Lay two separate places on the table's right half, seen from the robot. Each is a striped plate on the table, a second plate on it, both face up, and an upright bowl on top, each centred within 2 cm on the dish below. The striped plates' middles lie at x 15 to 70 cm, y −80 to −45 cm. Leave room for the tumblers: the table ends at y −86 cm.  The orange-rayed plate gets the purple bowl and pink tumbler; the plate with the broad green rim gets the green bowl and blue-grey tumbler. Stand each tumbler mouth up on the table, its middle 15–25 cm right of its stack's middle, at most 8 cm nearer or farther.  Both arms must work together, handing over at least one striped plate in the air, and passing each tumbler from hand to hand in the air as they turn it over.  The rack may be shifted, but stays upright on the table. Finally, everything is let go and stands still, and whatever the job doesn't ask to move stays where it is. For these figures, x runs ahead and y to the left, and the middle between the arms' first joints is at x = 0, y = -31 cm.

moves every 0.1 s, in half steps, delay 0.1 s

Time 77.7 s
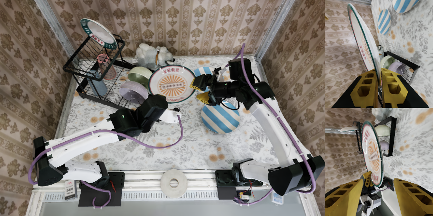C560 R525661361421552532549585482058 L497666356531549581480587455006

R479528535499508497500 L502496501
R490514526501506498500 L504496502
R497508521501506498460 L504496502
R499508517500504500460 L504496502
R499508513498502499465 L502496501
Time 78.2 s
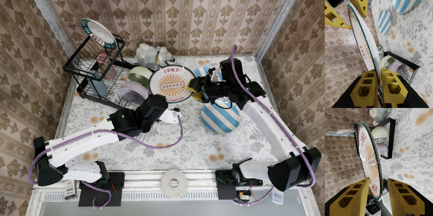C560 R523664364423553534550585481026 L497666356531549581480587455006

R498508510498502499484 L502496501
R496504509500500500495 L505500498
R498504510503498499495 L505500498
R498504510504496497495 L505500498
R498504510 L505500498
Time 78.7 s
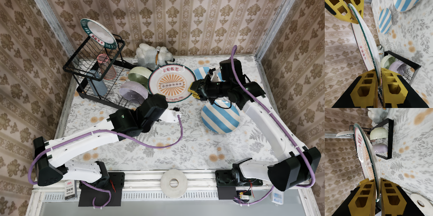C560 R523664364423554535549584478006 L496666356530549582480587456006

R498504510 L505500498
R496496509 L505506498
R498488510 L505510498
R498480510 L505518498
R498472508 L506524496
R499476506 L506526496496504498535
R498482504 L506530496496504500535
R498482504 L503538493494504504524
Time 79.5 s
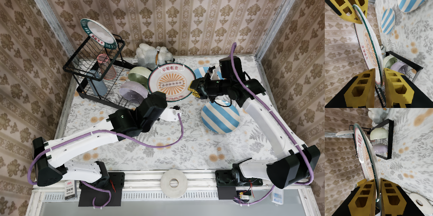C560 R523664365424556534551583477006 L497663357532544584485590458027

R497474507507498503495 L502554492490504513500
R497474507507498503495 L502554492490504513500
R497474507507498503495 L500554491490504513500
R497474507507498503495 L502554492490504513500
R497474507507498503495 L493544472490504513500
R497476505509498504495 L486532454490504513500
R496478505509498504495 L467524456490500502500
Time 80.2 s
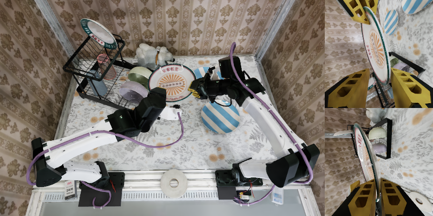C560 R523664365424556533551583476006 L497660356533542585488591460040

R496482505507498503495 L450522470489492495500
R511498518508500502495 L439534507491484487500
R523514531508502502495 L444550531491480482500
R535524543507504503495 L456582548486480487500
R546534552506506505495 L472594546484486492500
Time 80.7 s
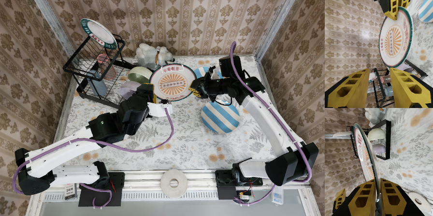C560 R526665367426558534552581475006 L488648355534528590514593466040

R541534554507504508495 L486592535483494494500
R535530554511500510495 L489584533482496492500
R530524554515498511495 L492580532483498490500
R532522555516496512495 L492584532483498490500
R520508542518494513495 L501592521480504500500
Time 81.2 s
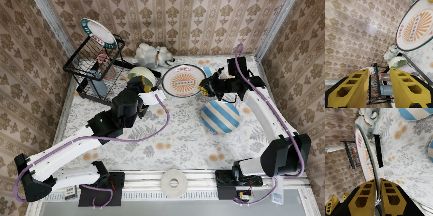C560 R538678378432562539552578466006 L480647365525517595539588474040

R520510542516494512495 L501592521478504499500
R522514543516494514495 L501590527479502497500
R529522551516496514495 L495594535479500493500
R523518541514496513495 L502598525478504501500
R524518542513496510495 L505600527477504498500
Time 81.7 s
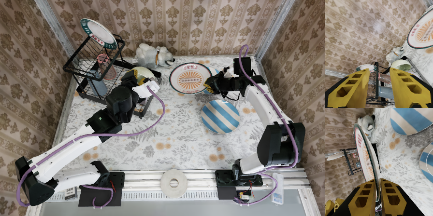C560 R547687386434562542550578463006 L475644371520510597555581481040

R524516544515496511495 L505600531477504498500
R533522553514498513495 L501604540477500493500
R524512542514498513495 L508610535473504501500
R526512543515498511495 L512614536471504500500
R525510545516496512495 L512616541472504498500
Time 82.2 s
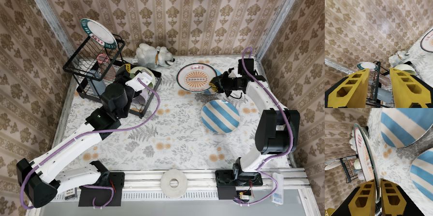C560 R554695393436563544549578460006 L470641375516503599568572487040

R532520555515498511495 L506618549472500494500
R525510545515498511495 L512620541471504500500
R528504548515498509495 L514620542471504500500
R529494556520498509495 L510620544471504495500
R537500568522498510495 L506620554470502493500
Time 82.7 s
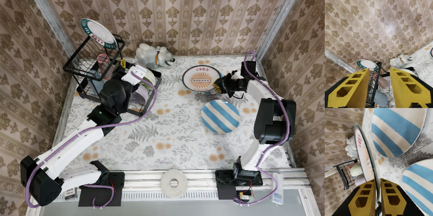C560 R561706400438564545547577456006 L466640381509498600579561494040

R529494556519498511495 L511624547470504499500
R527498555519498511495 L510622549471504495500
R527496555517498510495 L507618556472502489500
R528494559520498509495 L504618557472500489500
R527494555519498511495 L499620568473498483500
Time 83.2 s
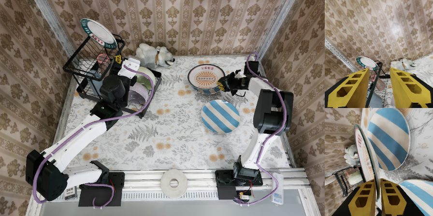C560 R570715410441564549545576454006 L461641389501495600589545502040

R526492548517498510495 L495612573476496476500
R512480536517494510495 L486606582477492469494
R501470527517492510495 L484600587479490464494
R492462516517492510495 L480592586481488460495
R491460515517492510495 L478592585481488460500
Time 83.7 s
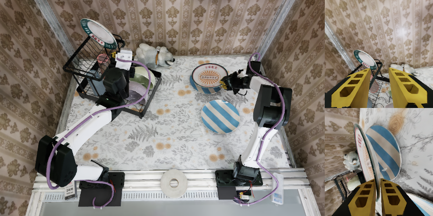C560 R575719414442564551544576453006 L456644400491493599597523510035

R491462514517492510495 L474598585479486459500
R491462514517492510495 L473602587477484459500
R491462514517492510495 L473608587476486462500
R490462513517492510495 L476612579474488466500
R490462513515492511495 L482618567472490476500
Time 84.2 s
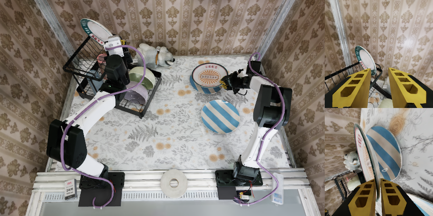C560 R575718414442564551544577454006 L448642413477491597597489522034

R490466511515492511495 L487622560469494481495
R492468507513492510495 L492626556467496487495
R492470507511494510495 L493628554462496491500
R492470507511494510495 L497632549460498497500
R492470507511494510495 L500636547458500500500
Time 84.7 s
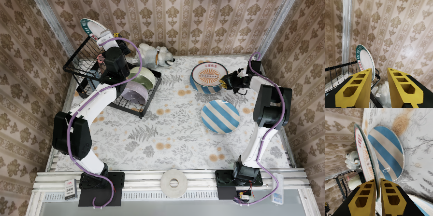C560 R574718415442562552544578456006 L444639419469489594591467527030

R492470507511494510495 L503642541455502506500
R492470507511494510495 L505644537453504511500
R492470507511494510495 L508644535451504515500
R492470507511494510495 L511642534453506516500
R495472506510494507495 L512640532452506517500
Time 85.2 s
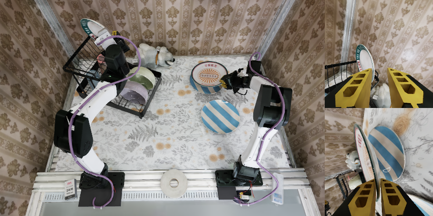C560 R574717415441561552544579457006 L443639421466490594588461527030

R496478505508496506495 L512642532452506517500
R498484504505498503495 L512642532452506517500
R499488502 L512642532452506517500
R499490502 L512642532452506517500
R497490501 L512642532452506517500
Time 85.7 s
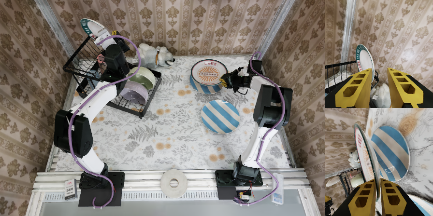C560 R574715416438559553542581459006 L443640421466490594588461528030

R497490501 L506634534455504512500
R499490502 L503610528462502506500
R498490499 L499578522471502500500
R498490499 L500552513478502499500
R500490500 L502536510483502499500
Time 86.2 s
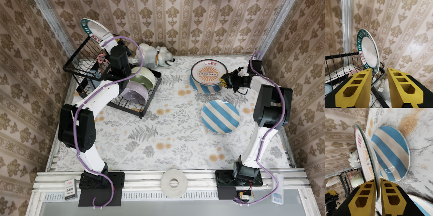C560 R574715416438558553542581460006 L442653426465502594588467534030

R497490501 L506532507484504501500
R497490501 L506534505485504504500
R500490500 L506536505484504506500
R497490501 L506536505484504506500
R497490501 L506536505484504506500
R498490499 L506536505484504506500
R500490500 L505534503484504506500
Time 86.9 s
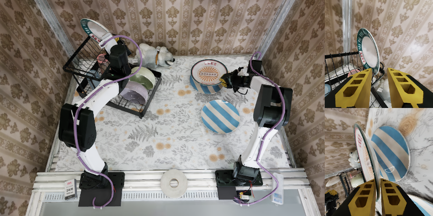C560 R574715416438558553542581460006 L442653426465502594587465534030

R497490501 L505532503485504504500
R498490499 L504524502488504503500
R498490499 L504520502489502504500
R498490499 L504516502492502503500
R498490499 L502514501492502503500
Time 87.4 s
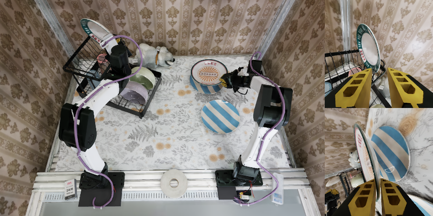C560 R574715416438558553542581460006 L442655426465505594588468534030

R497490501 L502514501492502503500
R500490500 L502512501492502503500
R500490500 L502512501493502501500
R500490500 L502512501495502502500
R500490500 L502510501495502502500
R500490500 L502510501495502502500
R500492500 L502510501495502502500
R500492500 L502510501495502502500
R500492500 L502512501495502502500
R500492500 L502510501495502502500
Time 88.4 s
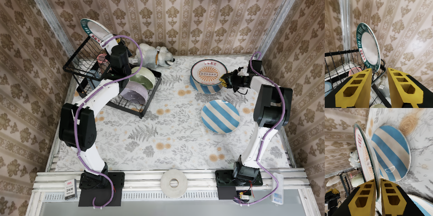C560 R574715416438558553542581460006 L442656426466506594588468534030

R500492500 L502510501
R500492500 L502508501
R500492500 L500508500
R499492502 L500508500
R500492500 L500506500
R500492500 L500506500
R500492500 L502506501
R500492500 L502506501
R500492500 L500506500
R500494500 L500506500
R500494500 L502506501
R500494500 L502506501
R500494500 L500506500
R500494500 L500506500
R500496500 L500506500
R500496500 L500506500
R500496500 L503506499
R496512505499500502495 L497506512495494502500
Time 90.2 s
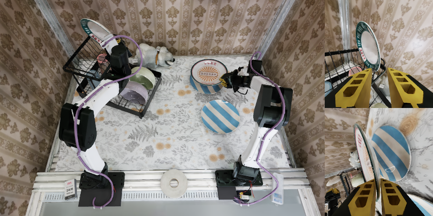C560 R574715416438558553542581460006 L442656427466507594589469534030

R494530508499502502495 L493506525493488501500
R490550511496504503495 L485506542491480500500
R489570510492504503495 L476510546488474501500
R490588502488504503495 L466514544488476501500
R494604493481504502495 L462518540490480502500
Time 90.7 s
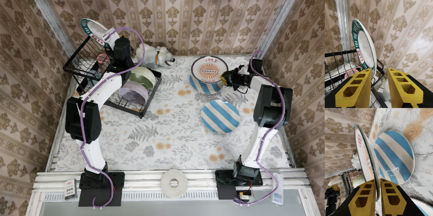C560 R574713419439555557542583464006 L443656435462510592587470539030

R494614484478504501495 L463520531493486501500
R494616480478506501495 L467516529495488502500
R494612480478506499495 L479510517496492500500
R496610480478506499495 L489504506497494501500
R498602481479506497495 L495502497498496499470
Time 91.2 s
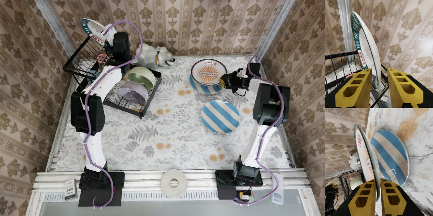C560 R574720418439556556540583462006 L437659442456513589585472546030

R500598480478506496495 L497502496500496500470
R502598477477508493514 L495486496504496500490
R503600475475508493512 L494472495506494501495
R502600472472508494509 L492442489514494502495
R501608465468510494500 L488414483522492501495
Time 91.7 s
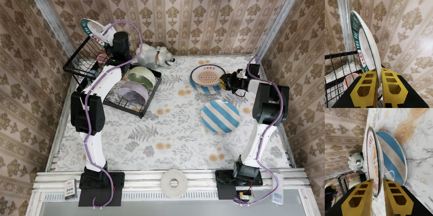C560 R575721420439555557541583463017 L437659442456513589584471545006

R502612463466510493500 L487392481526492501495
R514612451462510491500 L486364474528490506495
R527612438459510488500 L486336465529490509495
R524612438459510488500 L485342466530490507495
R517612440459508488500 L486358465531490504495
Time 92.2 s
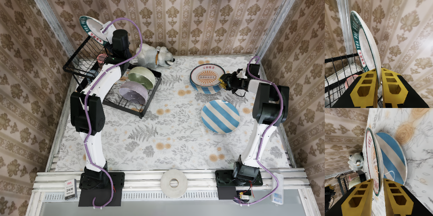C560 R575722419440556557542583463017 L437655442456512589585474546006

R526604435458508487500 L496354452531490504495
R522600438459508488500 L498364453530492503495
R521596441461510489500 L493364453530492501495
R514592447463508489500 L492360455534492498495
R508590449465508490500 L490360456534492498495
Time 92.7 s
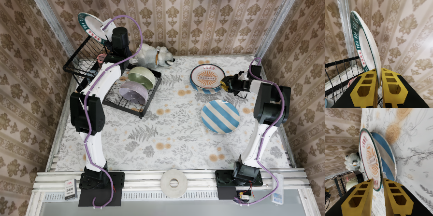C560 R578724417441559555543581460017 L437653442455512588586478547006

R508588451465508490500 L487360457535492496495
R508588451467508491500 L487358457535492496495
R508586451467508491500 L487358457535492496495
R508586451467508491500 L487358457535492496495
R508588451467508491500 L487360457535492496495
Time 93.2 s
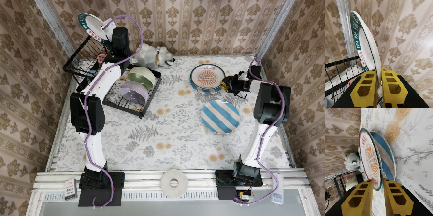C560 R578724417441559555543581460017 L437653441455512589586478547006

R508588451467508491500 L487360457535492496495
R519586440464508488500 L498342444536492499495
R519586440464508488500 L499350445534492498495
R518586442464508488500 L496358447532492497495
R519582440464508488500 L496362447530494496495
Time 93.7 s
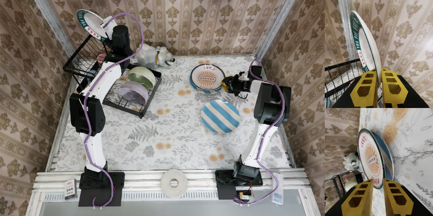C560 R578725416442560555544580460017 L438647440454509588586478547006

R518558438461508489506 L510370432527498504495
R520536434461510489506 L531374415524502511495
R520540439461510489500 L528382420522502510495
R519534445463510489500 L530392421522502510495
R513528444463508489506 L529418423520504514495
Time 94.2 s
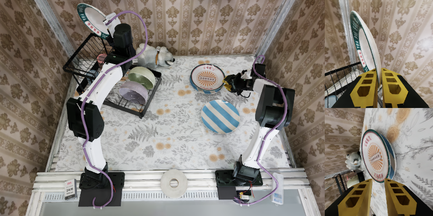C560 R580717414442560555545580460023 L446637432457504590589483543006

R509516438462508491506 L538442414516508518495
R508500435464506492500 L540450409514510522495
R509514442464506492500 L533436425518508513495
R499520436463504494510 L534426423523508513495
R487528423462502496510 L533426420523508513495
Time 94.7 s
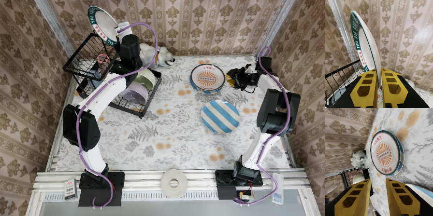C560 R580704411443560556546580462033 L456641422465504594594500535006

R476520414463498498505 L538436409521510516495
R478530424464498497500 L527432424522508510495
R471532420463498498510 L527436427520508509495
R468538417462496500510 L526440426519508511495
R457528412462494500506 L532450418516510514495
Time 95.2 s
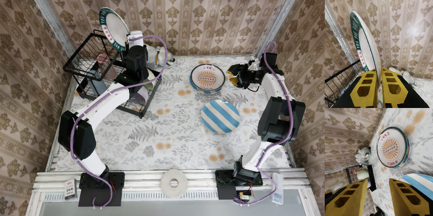C560 R577692405442559556547581464045 L465642413473502596595513527006

R462540421462494500500 L522446429517508510495
R460542420462494502510 L522446433517510510495
R460544420460494501510 L516448437517510510495
R456536415460494501505 L519454431514510513495
R465542424462494500500 L512450442515508507495
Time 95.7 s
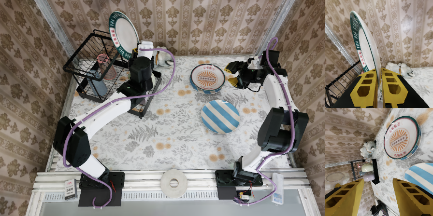C560 R570681397437556554548583470057 L473645403481503598594529517006

R462540425462494500507 L510452445515510507495
R461540427462494500507 L504458449513510510495
R452532423463492498500 L505464447511512514495
R462540434463496498500 L506460454512512508495
R462536434465496499500 L508462455511514510495
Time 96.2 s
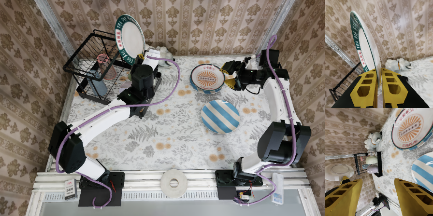C560 R562671388432553550548584476064 L478646396488503599590542510006

R460536435465496499500 L504468458510516511495
R451530431465494499500 L506476454508518517495
R463540443463498498500 L507474461508516512495
R462542445463498498500 L511474461505518513495
R459542446463498498500 L511478461504520515495
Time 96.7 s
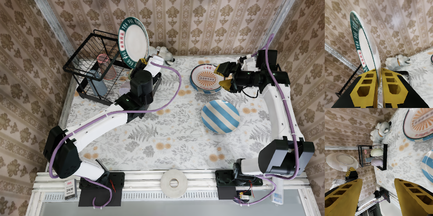C560 R552661378426549547547586483064 L480647391495505600584554502006

R449534439463496498500 L511484457502522519495
R464542450464500497500 L507480461505518513495
R465542453465500495500 L510482460504520515495
R462542454465500495500 L513484458505520518495
R461542455465500495500 L512486455502520519495
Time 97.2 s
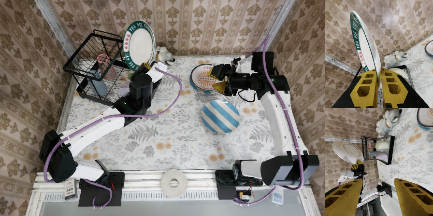C560 R543654369421546541545588489064 L482650387503510599575565491006

R465540462468502494500 L517488450502524523495
R474544470467504491500 L518492447500528529495
R486556487466508488500 L519496445498530532495
R499564502467512485500 L520498443497530534495
R508572511467514485500 L520500443497530536495
